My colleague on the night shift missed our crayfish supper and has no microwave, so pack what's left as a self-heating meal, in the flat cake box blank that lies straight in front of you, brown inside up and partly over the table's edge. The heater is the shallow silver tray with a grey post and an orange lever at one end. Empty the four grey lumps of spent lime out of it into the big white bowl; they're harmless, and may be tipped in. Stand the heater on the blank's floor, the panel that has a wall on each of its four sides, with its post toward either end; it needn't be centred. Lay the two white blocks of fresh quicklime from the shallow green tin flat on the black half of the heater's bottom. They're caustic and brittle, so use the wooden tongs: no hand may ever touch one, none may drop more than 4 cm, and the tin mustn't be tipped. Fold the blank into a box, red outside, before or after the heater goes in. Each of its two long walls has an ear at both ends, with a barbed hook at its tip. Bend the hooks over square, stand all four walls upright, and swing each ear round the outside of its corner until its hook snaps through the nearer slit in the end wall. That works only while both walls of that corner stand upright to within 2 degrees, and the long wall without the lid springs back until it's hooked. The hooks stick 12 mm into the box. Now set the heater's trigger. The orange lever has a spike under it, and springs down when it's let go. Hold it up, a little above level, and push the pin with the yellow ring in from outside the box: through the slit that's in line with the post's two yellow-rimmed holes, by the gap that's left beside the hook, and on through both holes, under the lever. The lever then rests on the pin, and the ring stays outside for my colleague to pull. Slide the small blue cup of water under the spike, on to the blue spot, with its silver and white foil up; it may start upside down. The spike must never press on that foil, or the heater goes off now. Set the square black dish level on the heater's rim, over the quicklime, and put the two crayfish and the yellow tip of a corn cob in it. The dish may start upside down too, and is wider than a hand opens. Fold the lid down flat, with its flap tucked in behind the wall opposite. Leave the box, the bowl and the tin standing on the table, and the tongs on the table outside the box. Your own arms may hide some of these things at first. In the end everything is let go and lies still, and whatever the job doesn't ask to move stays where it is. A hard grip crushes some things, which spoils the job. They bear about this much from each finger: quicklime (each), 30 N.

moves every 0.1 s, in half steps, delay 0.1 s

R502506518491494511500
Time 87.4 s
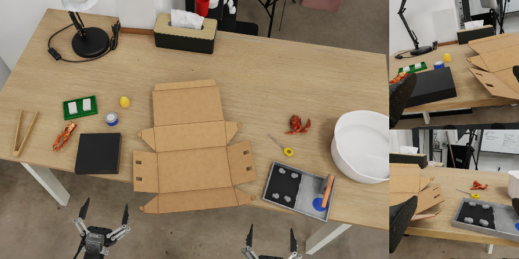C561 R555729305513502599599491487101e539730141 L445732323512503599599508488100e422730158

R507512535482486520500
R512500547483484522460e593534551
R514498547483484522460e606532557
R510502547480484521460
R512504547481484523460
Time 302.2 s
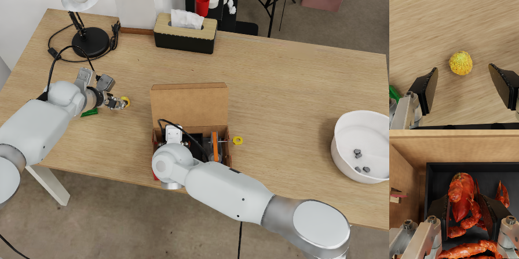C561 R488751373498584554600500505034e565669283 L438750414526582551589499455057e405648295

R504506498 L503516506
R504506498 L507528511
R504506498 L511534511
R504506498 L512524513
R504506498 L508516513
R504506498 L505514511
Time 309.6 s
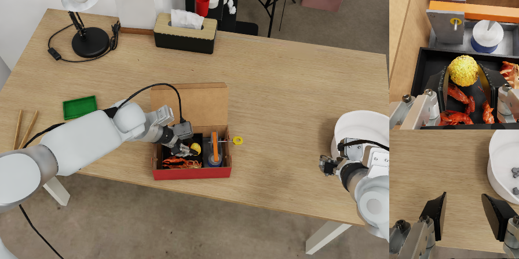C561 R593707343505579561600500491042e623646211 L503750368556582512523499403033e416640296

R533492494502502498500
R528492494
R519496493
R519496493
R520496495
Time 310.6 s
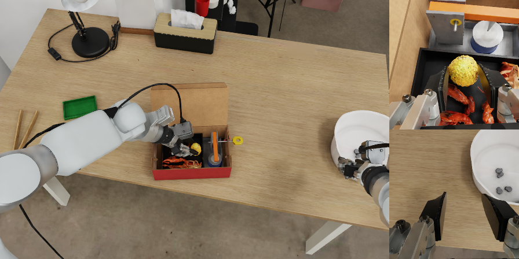C561 R603704340507579562599500490042e622640204 L503750368556582512523499403033e416640296

Re494484501
R504500499
hold
hold
hold
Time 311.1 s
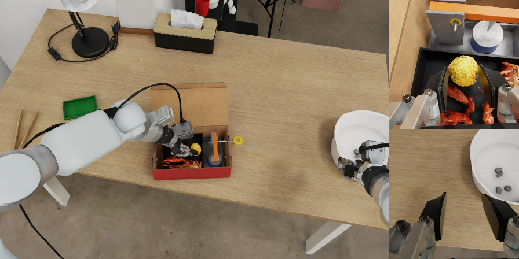C561 R603705340507579561599500490042e622639204 L503750368556582512523499403033e416640296

hold
hold
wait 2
L500508500
L500514500
L500518500
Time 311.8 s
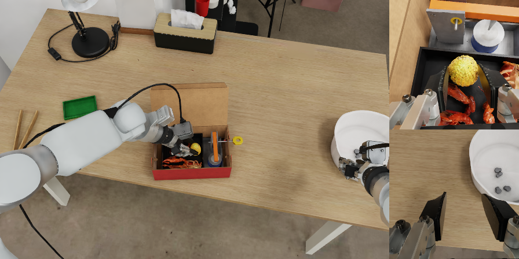C561 R603705340507579561599499490042e622638204 L503751368556582512523499403033e416640297

L500518500
L502510500500502500514
L502504498500502500511
L502500500500502500510
hold
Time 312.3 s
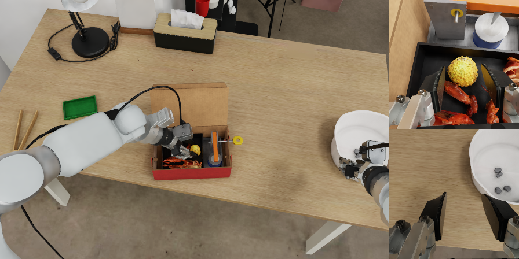C561 R603705340507579561599499490042e622638204 L503753368556582512523499403042e417642297

hold
L501500496
hold
L502464498
L502428500
L503404506502486498500
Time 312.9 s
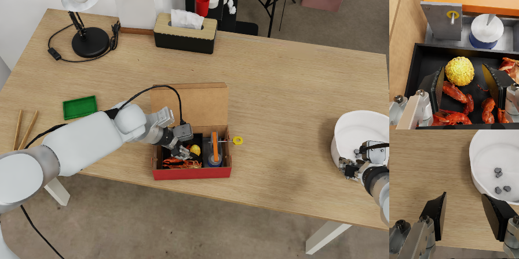C561 R603705340507579561599499490042e622638204 L503750367555583511522498402043e416640296

L501406506502474498500e458448469
L500414502500468500460
L505414507502464500460
L503416522502464500467
L500422532500464500487
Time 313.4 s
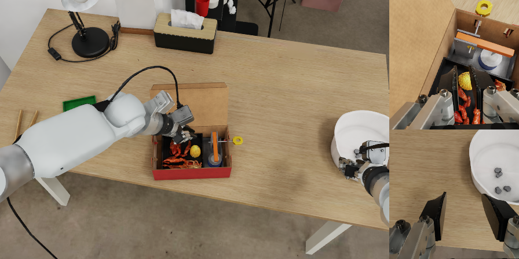C561 R603705340507579561599499490042e622638204 L502729371550582526548499412007e410628290

L496426545502462500500
L496426547502462500500e532450482
L496428547502462500500e546446482
L489428556502462504500
L487430556502460502500
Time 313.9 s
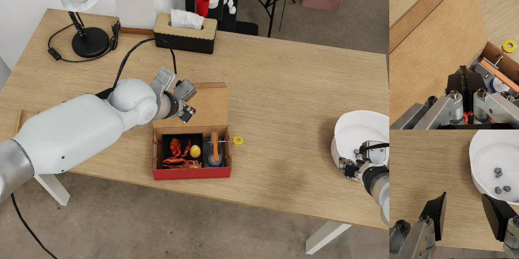C561 R603705340507579561599499490042e622638204 L502712381538582542575498434000e416618286

L491428556502460500500
L495428555502462500500
L494428559502462502500
L493464553502460502500
L496496547504462499500e532536526
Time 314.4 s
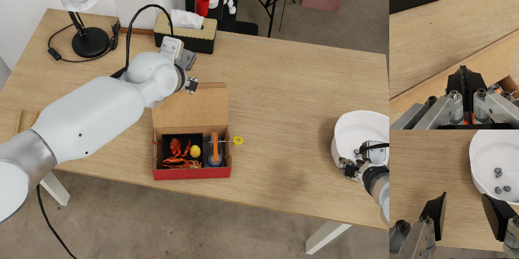C561 R603705340507579561599499490042e622638204 L499697394520583553594499465000e426615286

L497516525500478500500e504544530
L506520515498490496500
L501512520500492498500
L498514518500490500500e499540522
L500514514500492500500e493544523
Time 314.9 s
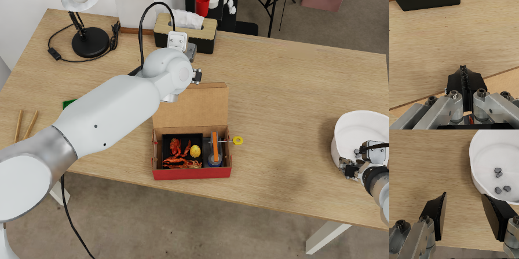C561 R603705340507579561599499490042e622638204 L498699401511582556598500482000e431622291

L505514509498494496500
L501510510
L500508512500496500500e498534514
L500510512500494500500e494542519
L503512506
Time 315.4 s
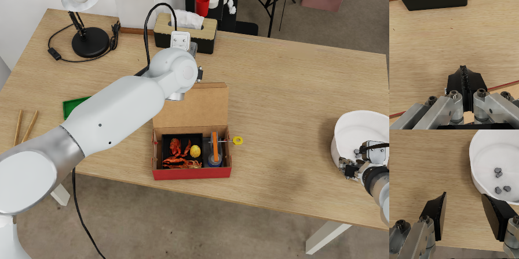C561 R603705340507579561599499490042e622638204 L498702404508582557599500486000e431630295

L502504502
hold
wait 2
L497512504
L497524508
L499532478
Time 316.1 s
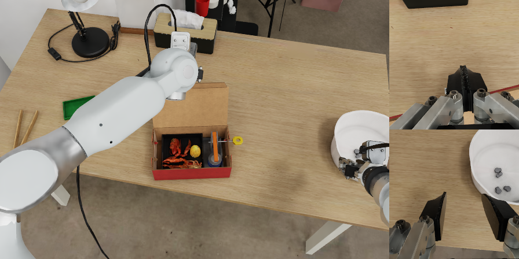C561 R603705340507579561599499490042e622638204 L499704405508582557599499488000e430634296

L503532447e450524504
L505524447e452530506
L516512439
L513498428
L512496438
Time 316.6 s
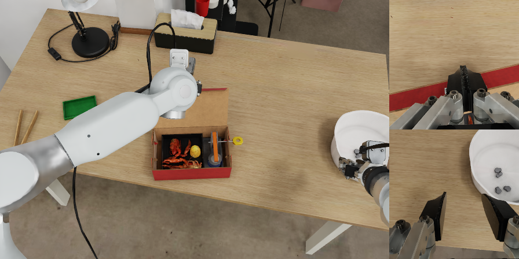C561 R603705340507579561599499490042e622638204 L498708396507581558599499490000e422637296

L512506434e467514498
L510512424e464522499
L514516436
L512526434
L510534424
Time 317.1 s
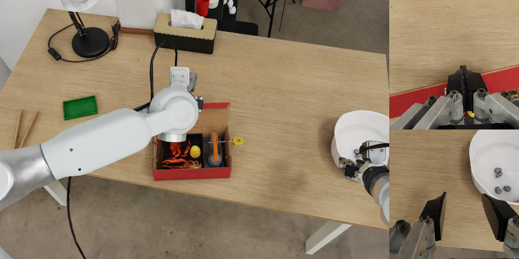C561 R603705340507579561599499490042e622638204 L499706382507581558599499489000e414638295

L506526439e478528503
L507530443e480536505
L508540436
L507536445
L506540449
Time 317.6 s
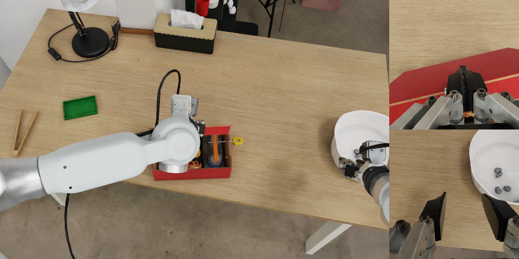C561 R603705340507579561599499490042e622638204 L500713368508582557599499489000e409642295

L501550447
L502548453
L500508468
L499468480
L502462469e491490495
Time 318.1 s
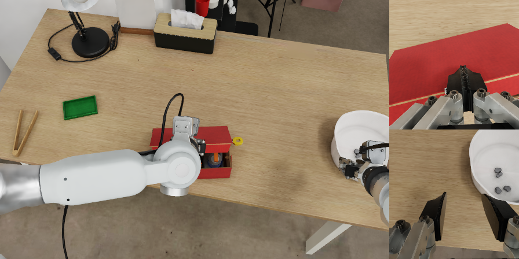C561 R603705340507579561599499490042e622638204 L500719359507582556599499488000e408644295

L503470461e491492495
L504488469
L503506479
L500518482
L499524478
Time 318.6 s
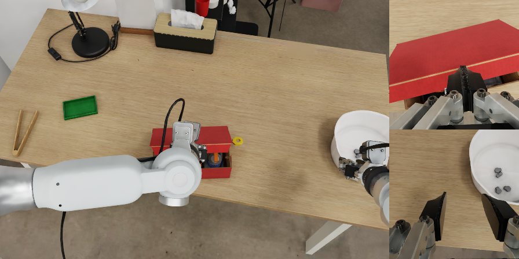C561 R603705340507579561599499490042e622638204 L501715353508582557599499488000e406643294

L498518484
L498516496
L498516502
L498518502
L499514506
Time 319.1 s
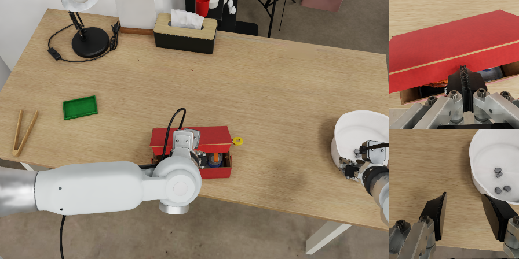C561 R603705340507579561599499490042e622638204 L501719351508582557599499488000e406644295

L499514508
L499516508
L499512506
L498508502
hold
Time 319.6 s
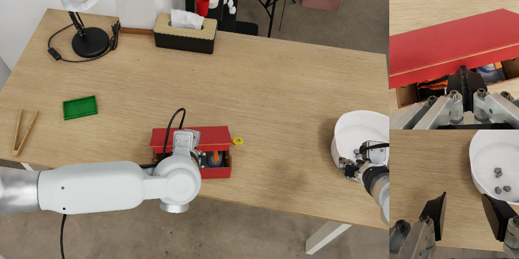C561 R603705340507579561599499490042e622638204 L501722352508582556599499488000e407646295

hold
hold
hold
hold
hold
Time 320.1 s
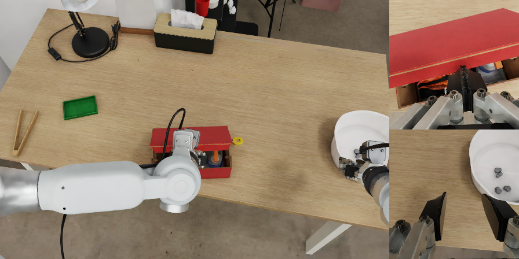C561 R603705340507579561599499490042e622638204 L501722352508582556599499488000e406645295

hold
L499482490
L499464480
L502452500
L503452524
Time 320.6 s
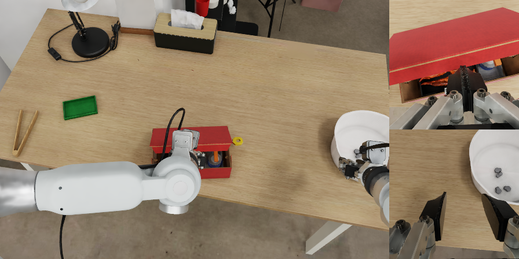C561 R603705340507579561599499490042e622638204 L500719350507583556599499488000e406644295

L498476545
L500494550
L499524538
L499544526
L501554490
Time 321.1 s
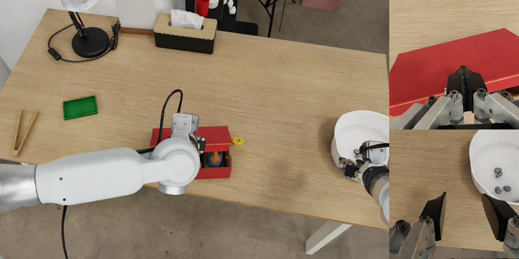C561 R603705340507579561599499490042e622638204 L500717360508582557599499488000e407644295

L503552463
L506556455
L505560461
L502550471
L501538478
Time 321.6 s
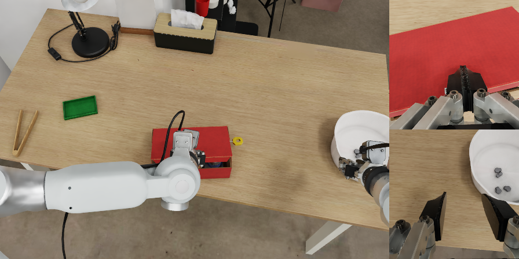C561 R603705340507579561599499490042e622638204 L500729356508581557599499488000e407649296

L502534482
L502534484
L502532486
L502526488
L503518490
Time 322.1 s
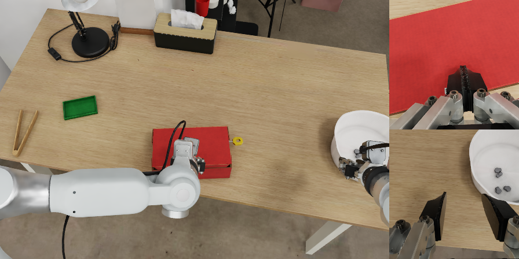C561 R603705340507579561599499490042e622638204 L501735354508582557599499488000e408652297

L501518490
L501520492
L501522492e508498501
L501520492e508496503
L501512494
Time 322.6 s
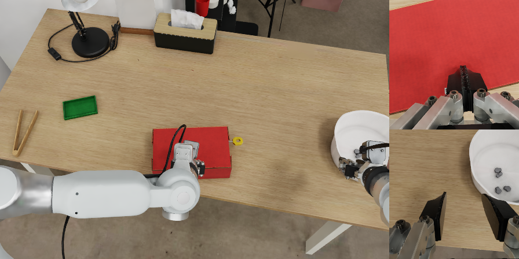C561 R603705340507579561599499490042e622638204 L501739353508582557599499488000e408653297

L501508494
L501508494
L501508492
L501508492
L501508494
L501508494
L501508492
L499470492
L497434492498504500500
L472430502502508500500
L444454505504508498500
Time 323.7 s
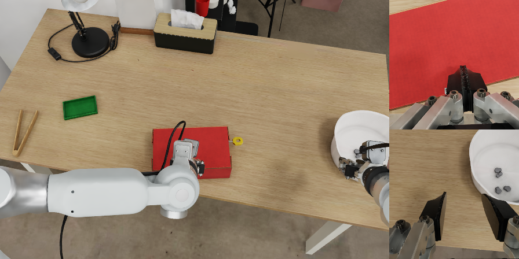C561 R603705340507579561599499490042e622638204 L499733352508583556599499486000e406650296

L428476501502508500500
L457486497502506500500
L460488499502506500540
L445492497500510500540
L426490501500508498540
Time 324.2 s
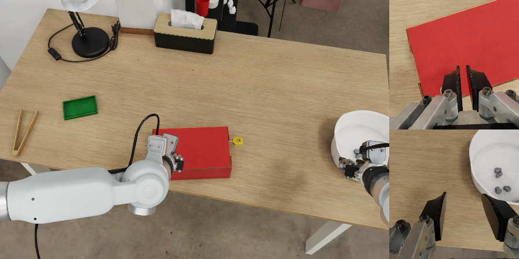C561 R603705340507579561599499490042e622638204 L486729353512582556598499479017e391648288

L454492500502506498533
L455494498502506500521
L445496497500508500511
L426494501502508500500
L454494500
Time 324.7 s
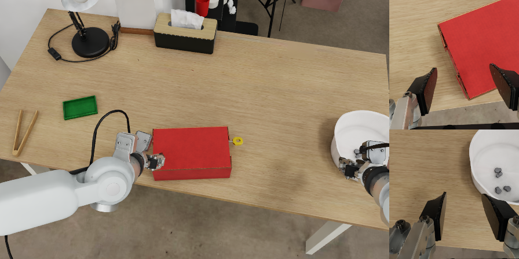C561 R603705340507579561599499490042e622638204 L470728354516581556596499473059e376649277

L453496498500504498500
L445494499500510498500
L424494504502508500500e449498434
L454494502e473488459
L454494500500504500500
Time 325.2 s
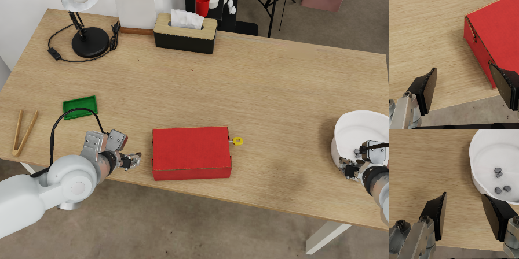C561 R603705340507579561599499490042e622638204 L455728354520581555594499467059e364651264

L442492501502508500500
L426494505502506498500
L452494502e479496458
L462494503500502500500e486488470
L464492503502506500500
